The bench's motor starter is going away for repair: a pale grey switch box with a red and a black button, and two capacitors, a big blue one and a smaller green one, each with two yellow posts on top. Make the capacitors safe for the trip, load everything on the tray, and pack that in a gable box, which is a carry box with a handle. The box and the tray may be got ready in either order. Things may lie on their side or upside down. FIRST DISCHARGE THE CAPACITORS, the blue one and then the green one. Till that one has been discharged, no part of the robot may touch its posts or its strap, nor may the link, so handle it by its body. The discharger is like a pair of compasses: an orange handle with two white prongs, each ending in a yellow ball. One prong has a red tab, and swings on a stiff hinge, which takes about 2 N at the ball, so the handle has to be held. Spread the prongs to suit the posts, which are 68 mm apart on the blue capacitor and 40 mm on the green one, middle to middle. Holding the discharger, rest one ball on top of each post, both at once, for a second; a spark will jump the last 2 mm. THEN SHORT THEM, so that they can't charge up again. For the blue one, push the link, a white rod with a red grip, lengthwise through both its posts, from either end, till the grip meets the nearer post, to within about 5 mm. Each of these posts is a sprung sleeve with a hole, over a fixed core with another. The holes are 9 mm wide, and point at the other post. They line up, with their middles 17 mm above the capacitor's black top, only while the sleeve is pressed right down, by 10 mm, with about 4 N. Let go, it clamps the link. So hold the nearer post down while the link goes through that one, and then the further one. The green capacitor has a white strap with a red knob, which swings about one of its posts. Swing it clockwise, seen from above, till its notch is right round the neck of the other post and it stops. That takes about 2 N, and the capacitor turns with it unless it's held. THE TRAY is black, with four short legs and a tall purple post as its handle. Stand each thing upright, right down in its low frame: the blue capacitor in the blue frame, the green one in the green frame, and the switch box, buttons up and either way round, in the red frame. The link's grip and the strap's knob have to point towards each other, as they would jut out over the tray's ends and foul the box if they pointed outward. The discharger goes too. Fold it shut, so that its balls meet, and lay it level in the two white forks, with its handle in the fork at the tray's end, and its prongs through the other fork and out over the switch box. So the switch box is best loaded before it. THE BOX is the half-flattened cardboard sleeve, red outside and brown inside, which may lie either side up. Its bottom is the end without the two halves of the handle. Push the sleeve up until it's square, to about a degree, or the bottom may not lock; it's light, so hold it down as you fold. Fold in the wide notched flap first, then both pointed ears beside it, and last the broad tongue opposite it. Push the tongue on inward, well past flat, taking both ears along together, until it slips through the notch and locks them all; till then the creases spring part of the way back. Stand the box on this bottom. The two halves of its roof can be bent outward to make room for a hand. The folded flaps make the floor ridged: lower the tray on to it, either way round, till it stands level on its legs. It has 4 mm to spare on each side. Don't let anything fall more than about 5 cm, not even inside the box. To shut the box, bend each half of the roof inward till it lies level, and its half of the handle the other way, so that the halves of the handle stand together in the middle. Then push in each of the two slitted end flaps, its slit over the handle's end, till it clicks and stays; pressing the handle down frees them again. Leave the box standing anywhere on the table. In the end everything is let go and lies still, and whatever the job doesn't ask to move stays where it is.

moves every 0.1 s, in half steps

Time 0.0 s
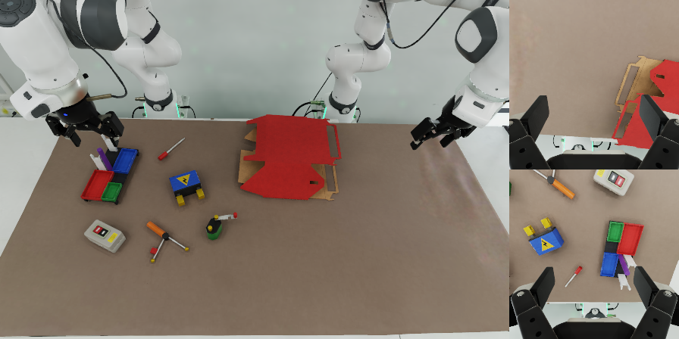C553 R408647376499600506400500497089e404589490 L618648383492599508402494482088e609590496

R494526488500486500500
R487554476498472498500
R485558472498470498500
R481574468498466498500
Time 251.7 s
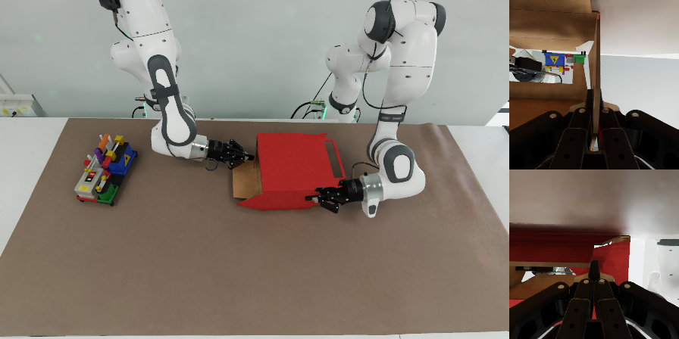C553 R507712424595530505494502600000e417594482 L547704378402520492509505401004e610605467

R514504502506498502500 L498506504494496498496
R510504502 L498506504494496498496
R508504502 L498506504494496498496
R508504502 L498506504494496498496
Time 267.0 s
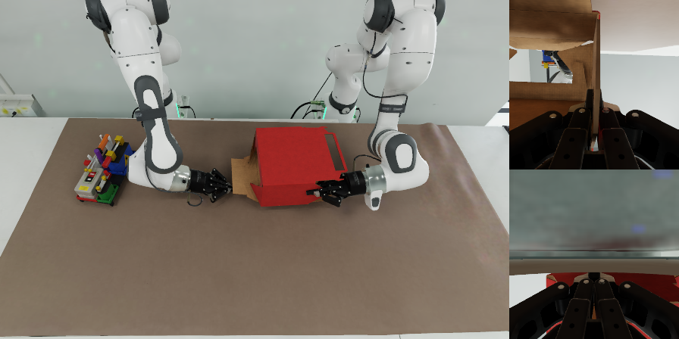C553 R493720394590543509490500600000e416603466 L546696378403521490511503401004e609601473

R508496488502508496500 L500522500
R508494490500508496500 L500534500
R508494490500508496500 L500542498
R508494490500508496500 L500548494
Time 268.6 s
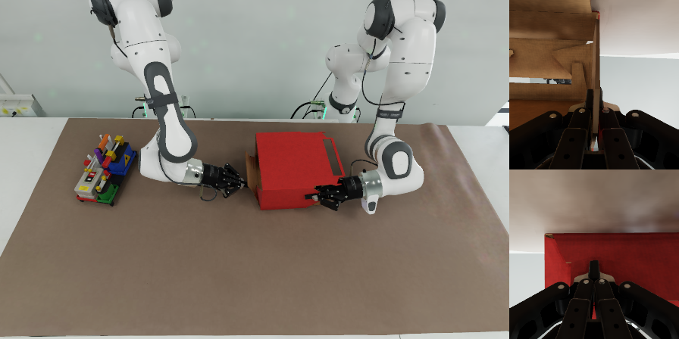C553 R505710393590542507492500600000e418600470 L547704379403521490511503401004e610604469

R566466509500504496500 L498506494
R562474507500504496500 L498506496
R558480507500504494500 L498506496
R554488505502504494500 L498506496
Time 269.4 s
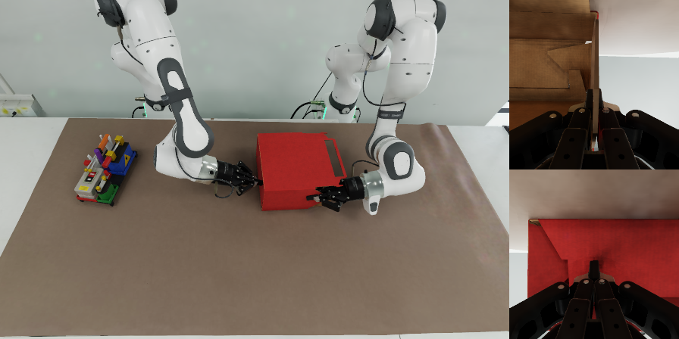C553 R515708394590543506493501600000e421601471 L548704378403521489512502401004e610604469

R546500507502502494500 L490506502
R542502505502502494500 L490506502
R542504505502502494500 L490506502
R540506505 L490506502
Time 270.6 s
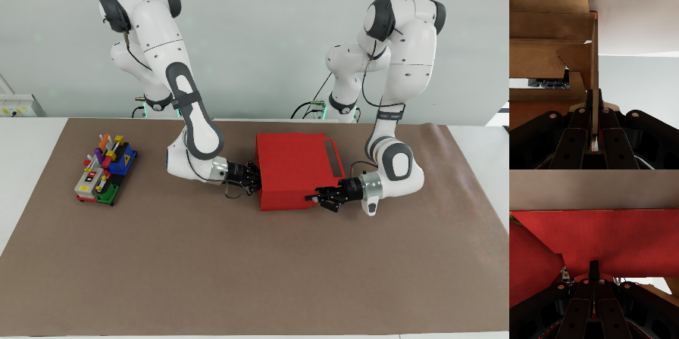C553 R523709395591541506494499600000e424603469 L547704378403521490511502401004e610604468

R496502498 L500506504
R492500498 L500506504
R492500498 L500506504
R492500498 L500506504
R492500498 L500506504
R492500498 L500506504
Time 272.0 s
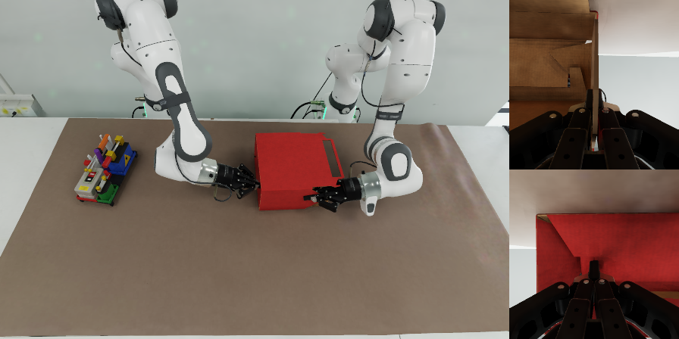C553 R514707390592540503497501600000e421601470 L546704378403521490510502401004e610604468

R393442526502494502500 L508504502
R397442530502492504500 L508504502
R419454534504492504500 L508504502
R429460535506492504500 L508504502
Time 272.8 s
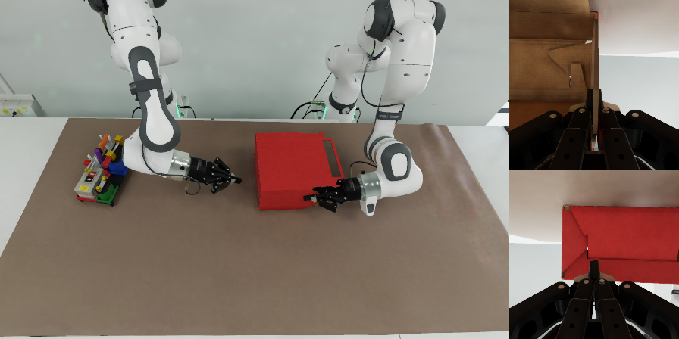C553 R496699389592539502497503600000e414596476 L546704378403521490510502401004e610604468

R455476533508494504500 L508504502
R459476533508494504500 L508504502
R463478533508492504500 L508504502
R463478533508492504500 L508504502
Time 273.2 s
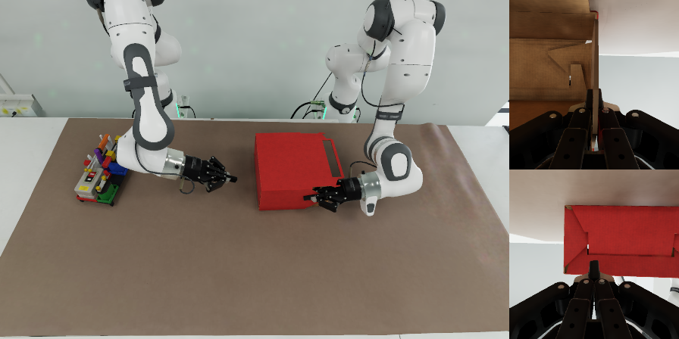C553 R492697389592539502497503600000e412595477 L546704378403521490510502401004e610604468

R463478531506494504500 L508504502
R467482531506494504500 L508504502
R473484533506494504500 L508504502
R477486536508492504500 L508504502
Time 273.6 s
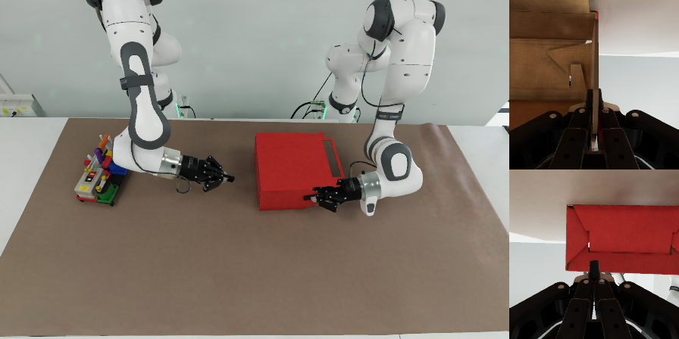C553 R490696388592539502497503600000e412595478 L546704378403521490510502401004e610604468

R481486536508492504500 L508504502
R481488534508492504500 L508504502
R479488532508494504500 L508504502
R479488532506494504500 L508504502
R479488532506494504500 L508504502
R479488532506494504500 L508504502
R481488532506494504500 L508504502
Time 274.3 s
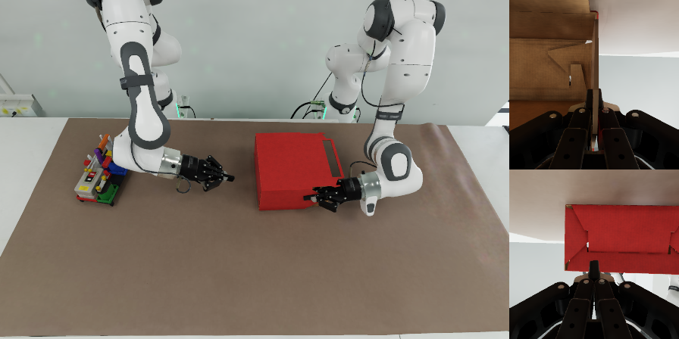C553 R490696389592539502496503600000e411594478 L546704378403521490510502401004e610604468

R481488532506494504500 L508504502
R483486528506496504500 L508504502
R485488526506496504500 L508504502
R485490524506496504500 L508504502
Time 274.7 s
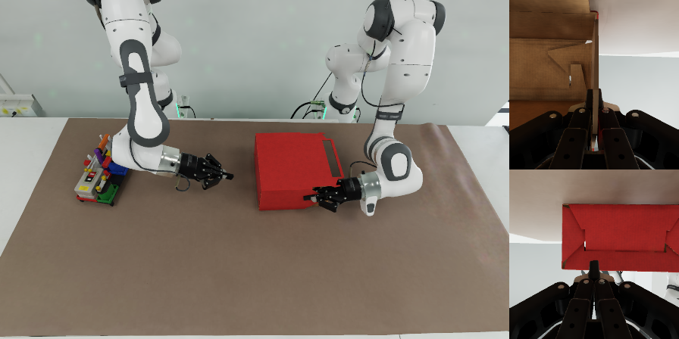C553 R490695390592539503496502600000e411594479 L546704378403521490510502401004e610604468

R488492522506496504500 L508504502
R488494520506496504500 L508504502
R488494520504496504500 L508504502
R488494520504496504500 L508504502
R488494520504496502500 L508504502
R488494520504496502500 L508504502
R488494520504496502500 L508504502
R488494520504496502500 L508504502
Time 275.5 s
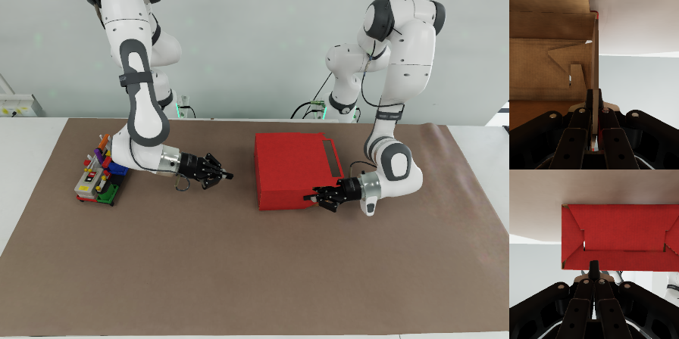C553 R489695390592540503496502600000e411594480 L546704378403521490510503401004e610604468

R488494520504494502500 L508504502
R490494518504496502500 L508504502
R494494512 L508504502
R496496508 L508504502
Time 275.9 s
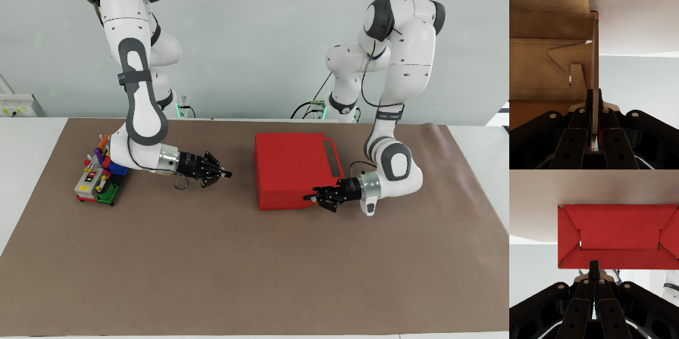C553 R488695392592540505495501600000e411593480 L546704378403521490510503401004e610604468

R498496508 L508504502
R498496508 L508504502
R498498506 L508504502
R498498506 L508504502
R498498506 L508504502
R498498506 L508504502
R498498506 L508504502
R498496506 L508504502
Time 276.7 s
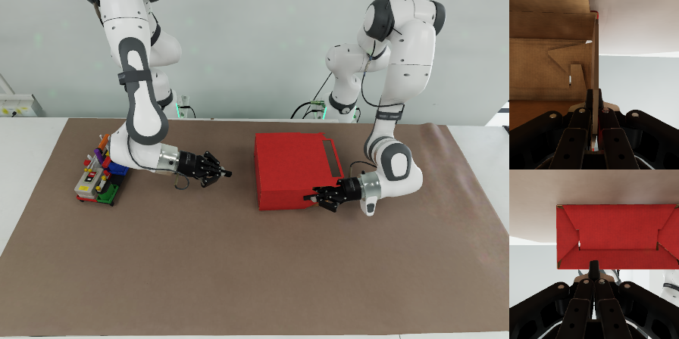C553 R488694392591540505494500600000e411593480 L546704378403521490510503401004e610604468

R498496504 L508504502
R498498502 L508504502
L508504502
L508504502
L508504502
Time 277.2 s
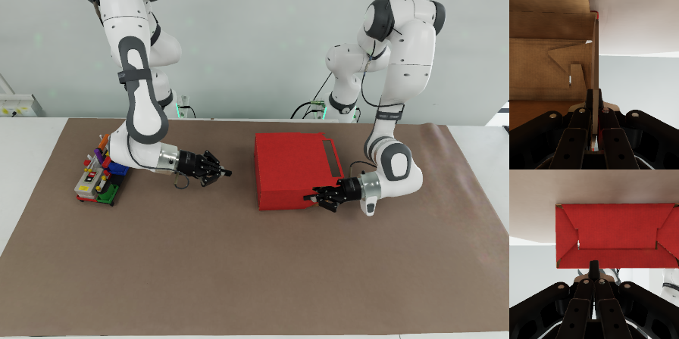C553 R488694393591540506494500600000e410593481 L546704378403521490510503401004e609604468

R468498505500500510514 L498478502500500488496
R440494509502502520507 L488450504502500478496
R416488512501504526506 L482424504503500468496
R430484509500506522495 L486418504501498470496
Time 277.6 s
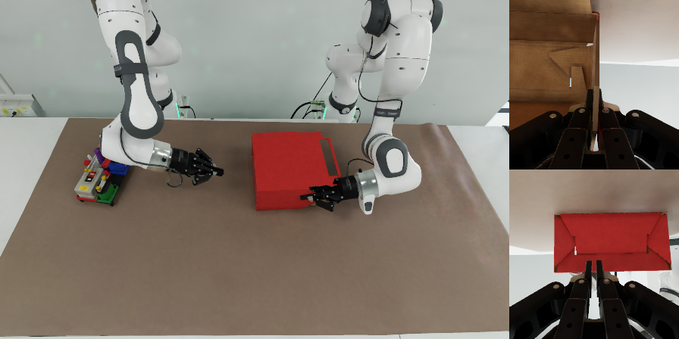C553 R480694394587548507493497600007e409592484 L542702377405529492510504401004e607602471

R428486510499506524506 L490410506499498470496
R424492512499506526507 L494410510499498470496
R414494510499506530506 L494414514501498468496
R432494507497506524500 L500426514499498474496
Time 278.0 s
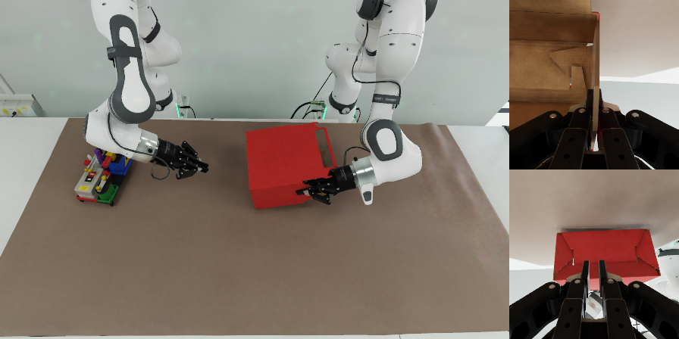C553 R468692396581559507495496600014e406589492 L538694377410544492510504401004e604597479

R430492505497506524506 L496430512499496474496
R424494506497506526507 L496438510499496472496
R414494508499506530506 L492440510501496468496
R432494505498506522500 L496442508499498474496
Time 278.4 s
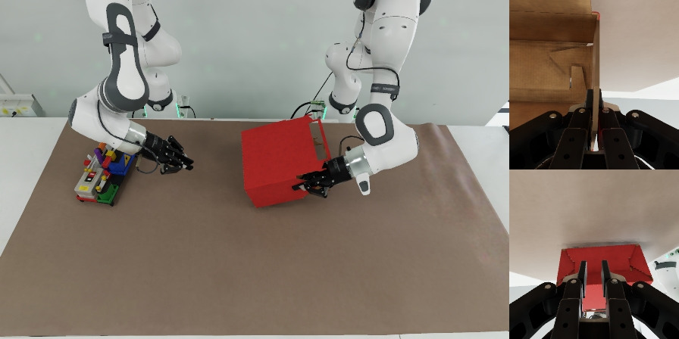C553 R457691398573568507496494600020e404587497 L535690378417555493511503401004e602594485

R432490505498506522507 L494440506499498474496
R426492504497506526507 L496444506499498472496
R414492506497506530507 L494444504499496468496
R434490503496506522500 L496446502499496476496
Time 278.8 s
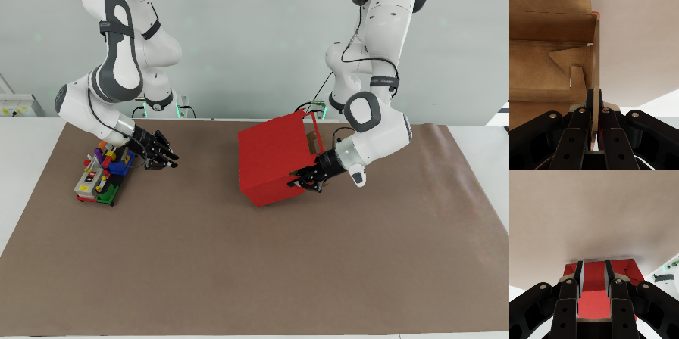C553 R443690399563578506499493600027e402586503 L531686378427568494511503401004e600593488

R432488503496506522500 L494446502499496474496
R426490504495506524500 L496450504499496472496
R416490506497506528500 L494450502499496468496
R434490503496506522500 L498452502499496476496
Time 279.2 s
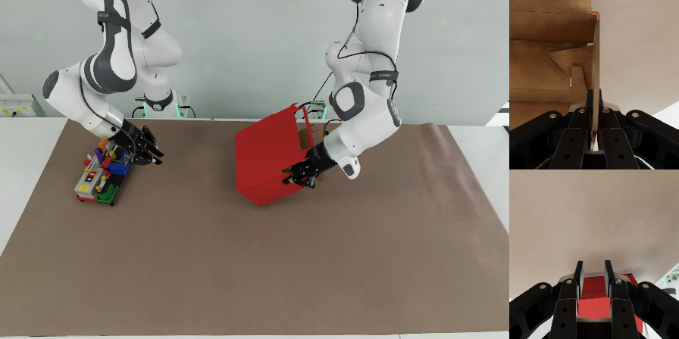C553 R431689401552585505503493600027e401586508 L527684379438578495511502401004e598592490

R434488505496506522506 L496452502499496476496
R428490506495504524506 L498456500499496472496
R418488508495504528506 L496458500499496468496
R436488505496504522500 L498460498499496474496
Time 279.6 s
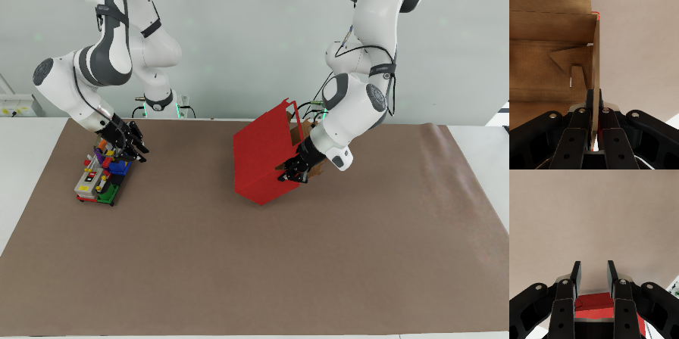C553 R419688402541591503506494600033e401586513 L523681379450586495511501401004e597593490

R434488505496504522500 L494464498501496474496
R430488507497504524500 L496470496503496472496
R418488508497504526500 L494472494503496468496
R438488505498504520500 L496474492503498476496
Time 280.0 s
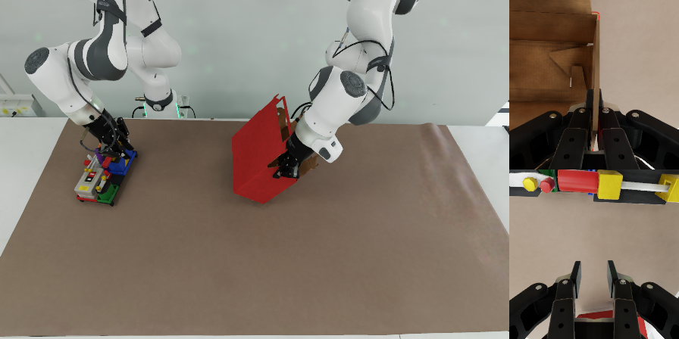C553 R406686404529596502509495599033e401586516 L520680380463593495512499401004e594593489

R436486507498504522506 L496476490503498474496
R432486509497504524506 L498478490503496472496
R422486510497504528506 L496478490503496466496
R440486507498502522500 L498476490501496474496
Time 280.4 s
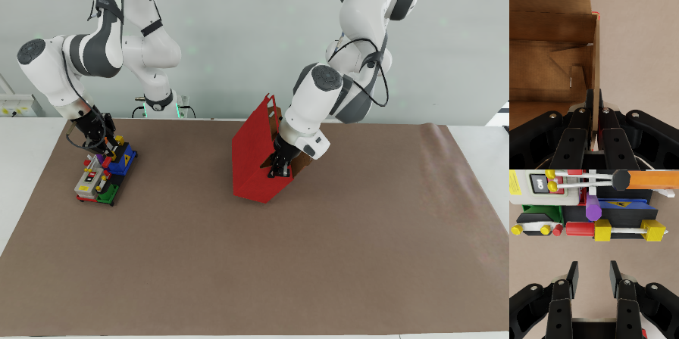C553 R394685406516599502512496599039e401586519 L516680381476597497511499401004e591596486

R438492507498502522500 L496478488501496472496
R434498507497502524500 L498480486501496470496
R422504506497502528500 L498482486503496466496
R444502501496502520500 L500478484501496474496
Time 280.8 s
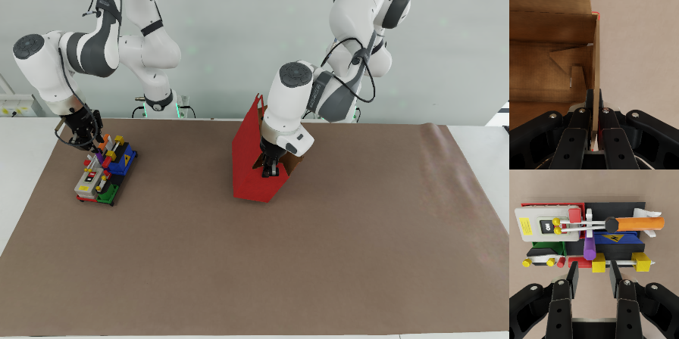C553 R383685408505600503514497599039e402586520 L513681382489599497511499401004e587598482

R472502495494500512500 L494484484501494466496
R496500490494498506500 L492490482501494458496
R504498488494498504500 L488496482503494454496
R506498486494498504500 L482502480501494456496
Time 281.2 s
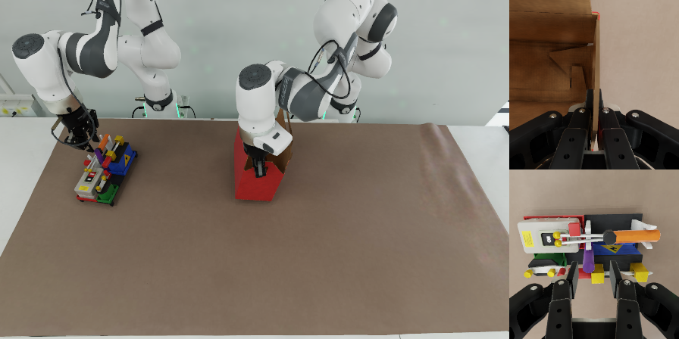C553 R379685409502600503515497599039e402586520 L509683383508600499510498401004e579605476

R506498486494498504500 L495512474501494470496
R506498486494498504500 L509518470498494482496
R506498486494498504500 L527512469498494492496
R506498486494498502500 L545510473498494494496
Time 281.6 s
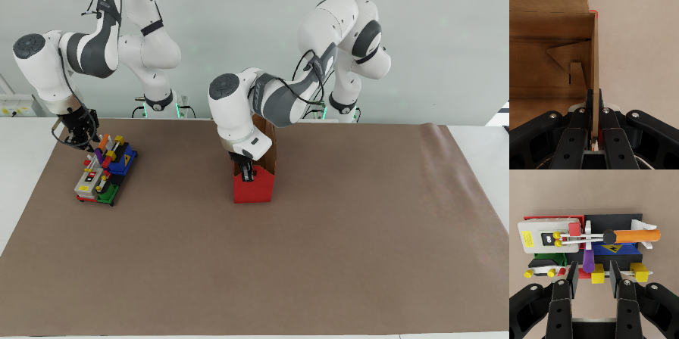C553 R379685409501600503515497599039e402586520 L502688382518598499510497401004e570614471

R504498486494498502500 L546508477500494494496
R504498486494498502500 L546508479500494494496
R504498486494496502500 L546508479500494494518
R506498486494496502500 L546508479500494494518
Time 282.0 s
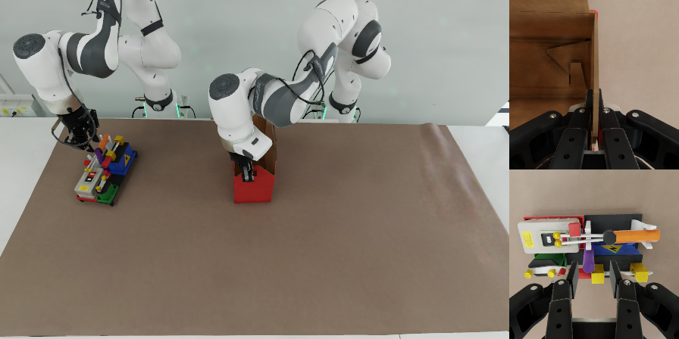C553 R379685409501600503516497599039e402586520 L503689382519598500510498401010e570614471

R506498486494496502500 L546508479500494496517
R506498486494496502500 L540496479498494496506
R506498486494496502500 L534494487
R506498486494496502500 L530492491
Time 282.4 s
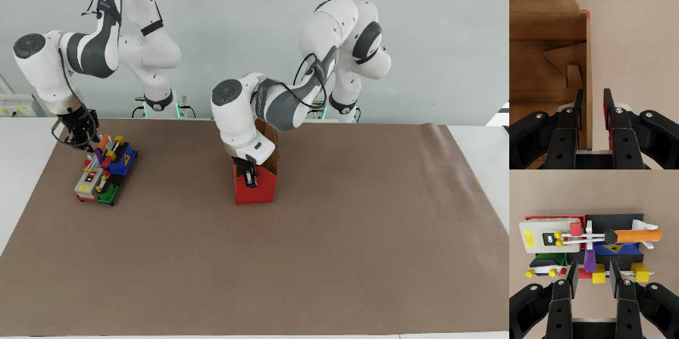C553 R379685408501600502515498599039e402586520 L505690381519598500511498401022e570614470

R506498488494498502500 L528494493
R504500494 L528494493
L528494493
L528494493
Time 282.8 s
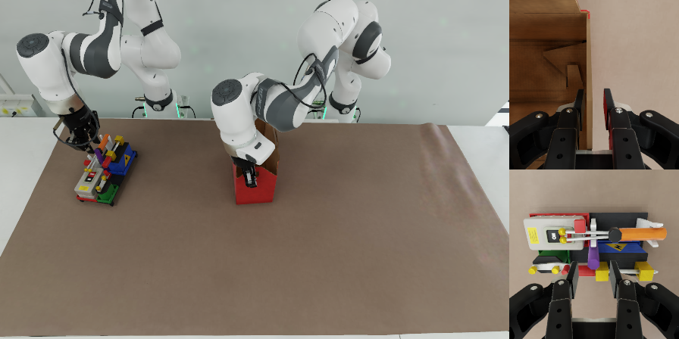C553 R380685407500600500514500599039e403586521 L505690381519598500511498401022e570614470

L528494493
L526464493
L524434495
L522426496
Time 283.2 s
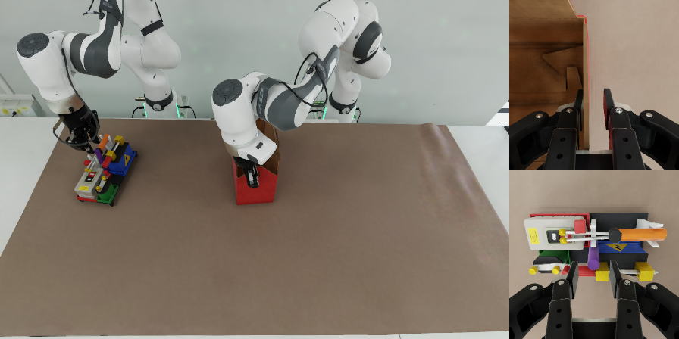C553 R380685407500600500515500599039e403586521 L506689380521598500512497401022e571614470

L516402496
L512386496
L510396498
L508408502500510502500
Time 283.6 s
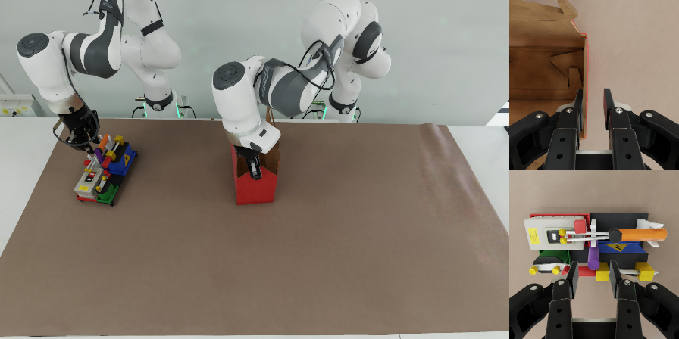C553 R380685407500600500514500599039e403586521 L507677380521598500514497401022e570614470

L506422504502518502500
L508440512504534504500
L510448520504544504500
L511456528506552504500
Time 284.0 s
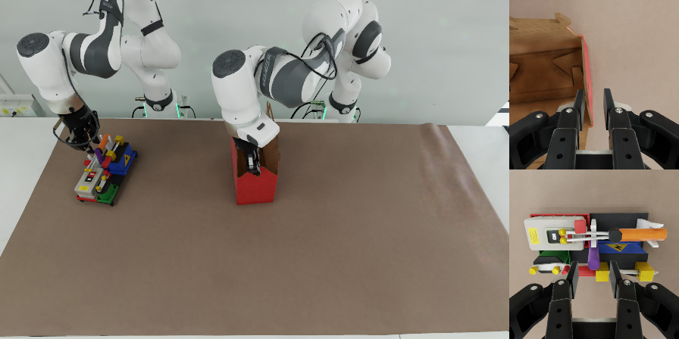C553 R380685407500600500514500599039e403586521 L506673381520598499499499400022e571614471

L515460532504554506500
L519462536504556506500
L523464536504556506500
L525466541504556506500
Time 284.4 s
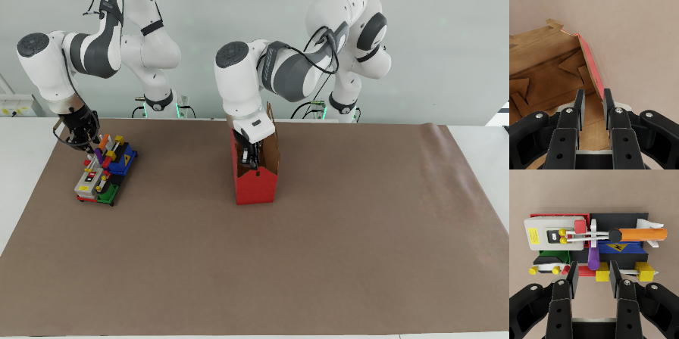C553 R380685407500600500514500599039e403586521 L506671384517599497472502404022e574609474

L525466541504556506500
L525468543506556508500
L523468542506556508500
L521470544506556508500
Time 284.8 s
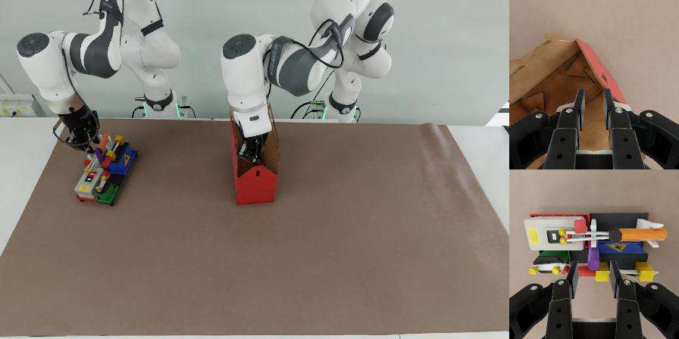C553 R380685407500600500514500599039e403586521 L507670387514599495447503415022e578604478

L517470546508556510500
L515470548508556510500
L515470548508556510500
L515470546508554512500
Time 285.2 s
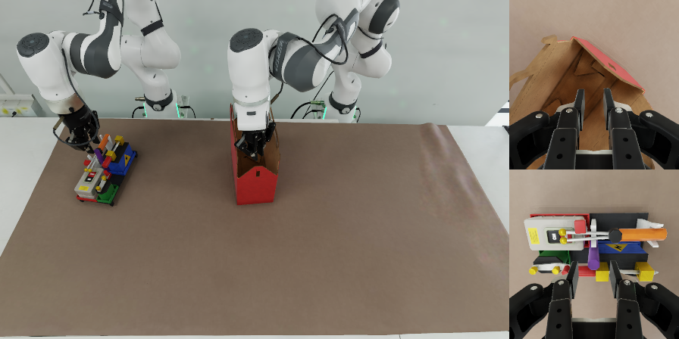C553 R380685407500600500514500599039e403586521 L507670391510599495425505434022e581600482

L515470548508554512500
L515470546508554512500
L515470546506554510500
L513472538504540508500
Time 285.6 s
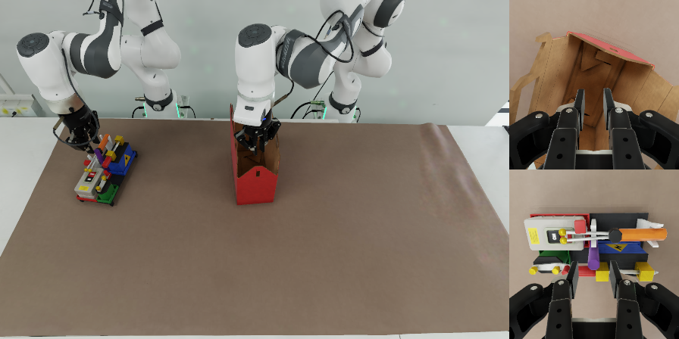C553 R380685407500600500514500599039e403586521 L508669395507600497410505456022e584598485

L511472538504536508500
L509472538504536510500
L509472536506536510500
L511472534504536510500
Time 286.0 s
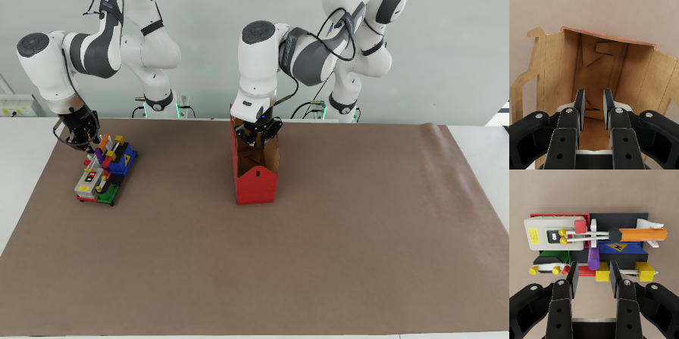C553 R380685407500600500514500599039e403586521 L508668397505600498404504472022e586596487

L511472534504538510500
L511472534504536510500
L509474530504526508500
L509474526502514506500
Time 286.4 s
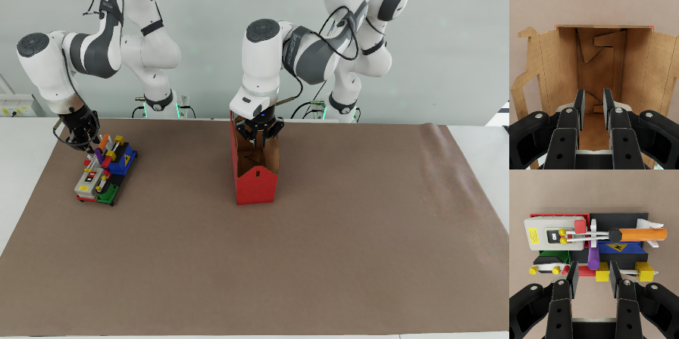C553 R380685407500600500514500599039e403586521 L508668399503600500401503487022e587595489

L508474522500508506500
L508476520500506506500
L508474518500504506500
L510474518500504506500
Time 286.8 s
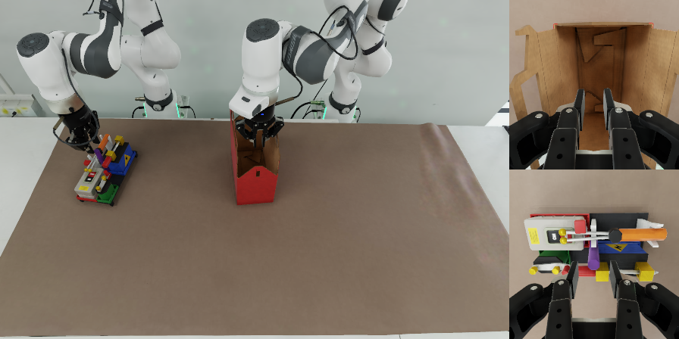C553 R380685407500600500515500599039e403586521 L508668400503600500401503488022e587595489

L510474518500504506500
L510474518500504506500
L510474518500504506500
L508474516500504506500
L510476514
L508484510
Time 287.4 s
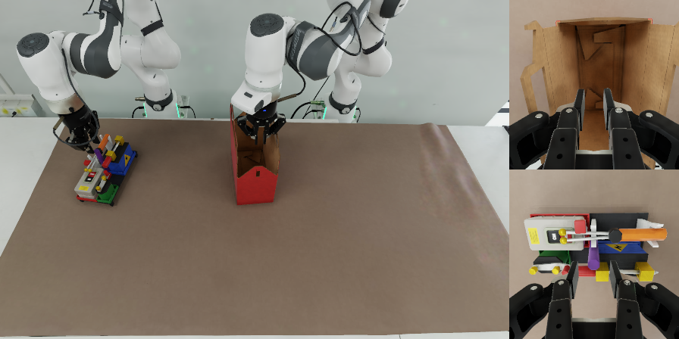C553 R380685407500600500515500599039e403586521 L509666401501600500401501490022e588594491

L504492508
L500496506
L498496506
L498494504
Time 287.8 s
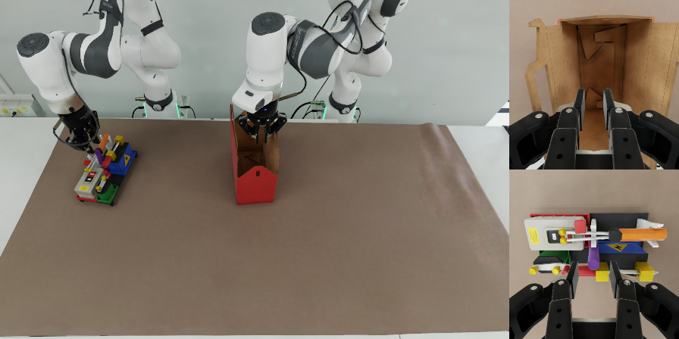C553 R380685407500600500515500599039e403586521 L510665402501600500401501490022e588594492

L498494504
L498494504
L498494504
L498494504
L498494504
L500494502
L502494502
hold
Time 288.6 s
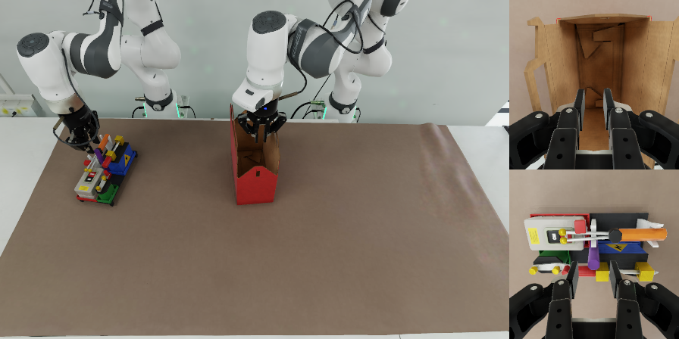C553 R380685407500600500515500599039e403586521 L509665402500600500401500490022e589593492

hold
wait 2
L484514510500496500500
L470528517
L468550519500494500500
